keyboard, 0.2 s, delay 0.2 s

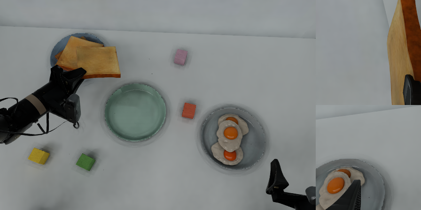R 312 550 58, 10 38 92, 99 8 -14, 100. L -206 577 310, 56 33 76, -21 95 -25, 7. Camera 697, 0 93 36, 100 0 0

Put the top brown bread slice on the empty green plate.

L> d12 f2 s13 e4 x2
